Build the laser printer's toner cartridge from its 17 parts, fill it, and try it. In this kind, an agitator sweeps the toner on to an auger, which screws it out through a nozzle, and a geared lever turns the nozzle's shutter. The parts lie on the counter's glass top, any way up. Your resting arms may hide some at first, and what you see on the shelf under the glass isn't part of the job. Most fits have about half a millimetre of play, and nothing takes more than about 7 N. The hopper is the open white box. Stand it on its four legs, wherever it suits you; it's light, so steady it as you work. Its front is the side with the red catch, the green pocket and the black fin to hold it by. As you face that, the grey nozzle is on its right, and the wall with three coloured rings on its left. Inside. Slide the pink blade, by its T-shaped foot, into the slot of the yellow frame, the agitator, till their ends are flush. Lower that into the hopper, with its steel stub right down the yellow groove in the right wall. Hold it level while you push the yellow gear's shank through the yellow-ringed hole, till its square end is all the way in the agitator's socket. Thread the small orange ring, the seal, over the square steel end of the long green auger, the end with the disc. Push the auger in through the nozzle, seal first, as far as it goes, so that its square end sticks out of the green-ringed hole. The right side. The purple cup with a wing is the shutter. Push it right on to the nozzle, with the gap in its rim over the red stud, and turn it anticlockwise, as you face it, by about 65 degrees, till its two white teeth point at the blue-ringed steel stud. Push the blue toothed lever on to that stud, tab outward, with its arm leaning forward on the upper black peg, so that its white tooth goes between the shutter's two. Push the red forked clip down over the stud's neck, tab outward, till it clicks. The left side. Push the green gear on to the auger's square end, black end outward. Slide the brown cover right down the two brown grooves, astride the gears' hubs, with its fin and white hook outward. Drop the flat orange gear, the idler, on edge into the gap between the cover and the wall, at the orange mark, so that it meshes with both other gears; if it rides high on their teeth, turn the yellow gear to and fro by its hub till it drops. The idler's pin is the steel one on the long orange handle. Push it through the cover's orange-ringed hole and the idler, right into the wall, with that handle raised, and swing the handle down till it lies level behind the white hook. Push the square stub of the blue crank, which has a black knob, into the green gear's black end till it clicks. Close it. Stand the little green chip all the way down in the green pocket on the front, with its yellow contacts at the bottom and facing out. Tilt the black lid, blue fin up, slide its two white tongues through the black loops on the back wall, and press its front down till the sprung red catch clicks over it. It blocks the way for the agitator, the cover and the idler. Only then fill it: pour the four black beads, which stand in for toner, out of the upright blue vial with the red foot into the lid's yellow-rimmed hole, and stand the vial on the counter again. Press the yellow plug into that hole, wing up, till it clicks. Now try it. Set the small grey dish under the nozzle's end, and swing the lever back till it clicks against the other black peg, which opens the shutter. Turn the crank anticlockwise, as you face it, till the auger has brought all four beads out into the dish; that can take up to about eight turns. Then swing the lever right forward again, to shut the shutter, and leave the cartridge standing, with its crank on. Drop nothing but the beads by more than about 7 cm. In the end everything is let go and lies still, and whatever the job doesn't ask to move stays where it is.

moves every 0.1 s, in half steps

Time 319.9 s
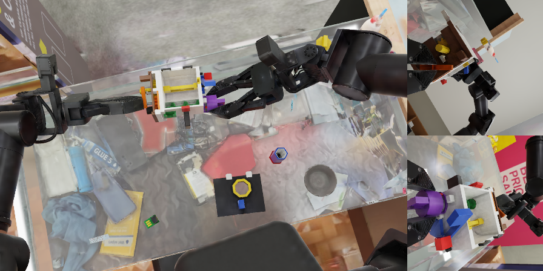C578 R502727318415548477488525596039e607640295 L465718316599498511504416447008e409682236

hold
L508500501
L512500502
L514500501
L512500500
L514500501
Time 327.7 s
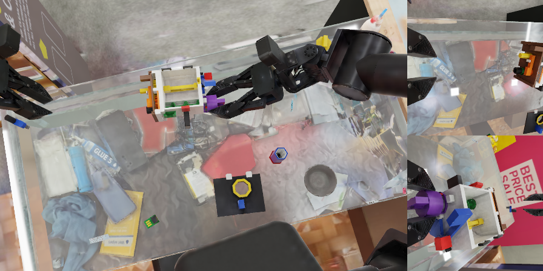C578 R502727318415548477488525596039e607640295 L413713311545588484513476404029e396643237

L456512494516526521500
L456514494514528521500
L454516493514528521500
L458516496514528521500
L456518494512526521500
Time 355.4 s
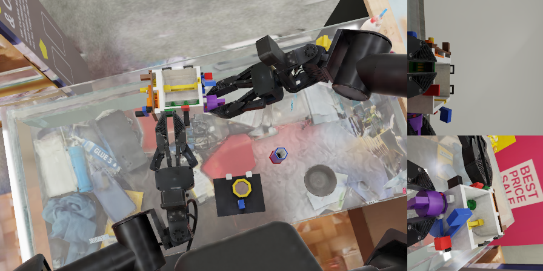C578 R502727318415548477488525596039e607640295 L480714310488500599599500512015e414700206

hold
hold
L500500500500500500514
L500500500500500500507
L500500500500500500505
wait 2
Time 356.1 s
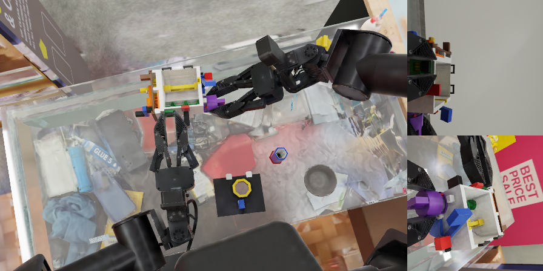C578 R502727318415548477488525596039e607640295 L480714310488500599599500512022e414700206

hold
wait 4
L505498472498502500512
L509498443498504502512
L518508438489514506510
L523514452482526511500e460464462
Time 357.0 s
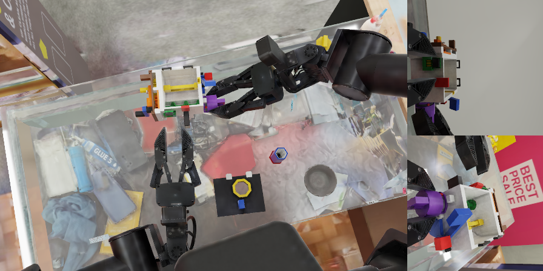C578 R502727318415548477488525596039e607640295 L484714301496505600600504504033e410697202

L523508464481530513500e455456469
L519508467481528515500
L520504469481528515500
L520502471481528513500
L519500473483528513500
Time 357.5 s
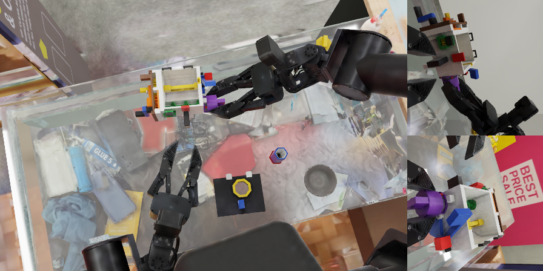C578 R502727318415548477488525596039e607640295 L490718292521524595596514475034e400685198

L519502473483528515500
L519500475483528515500
L519496477485528513500
L519496477485528513500
L521498477483528513500
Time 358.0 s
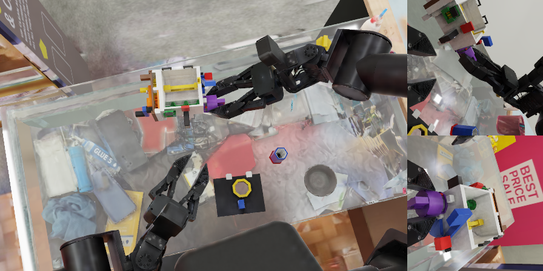C578 R502727318415548477488525596039e607640295 L497721284541545580583517448034e394675199

L520496479485530513500
L520494479487530514500
L518494481487528516500
L522494482485528513500
L526492482488530512500
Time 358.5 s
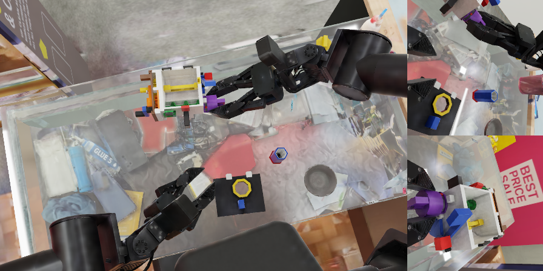C578 R502727318415548477488525596039e607640295 L502723275553563557563515424034e392671208

L525494484487530514500
L523496484485528513500
L525492486488528512500
L525496484488530512500
L526498482485530513500
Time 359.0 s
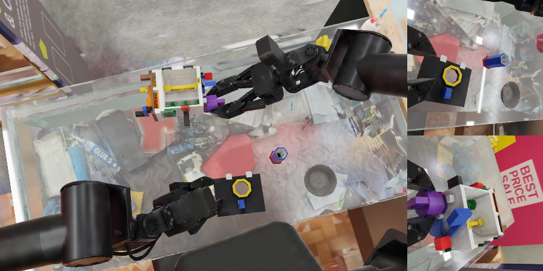C578 R502727318415548477488525596039e607640295 L508725267556577529539507408034e397671226

L525498484486526512500e538504580
L524494490490524508500e534500566
L518496489493520507500
L511498496497510506500
L509500496495508503500
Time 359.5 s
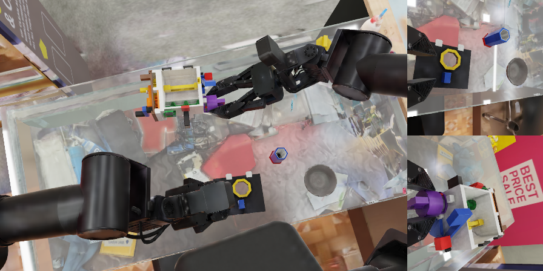C578 R502727318415548477488525596039e607640295 L512725264554583513523500403034e404671240

L508502491493510505500e510478530
L508502491495510505500e512472535
L507502493495512505500
L509502494495512505500
L507500495497508506500
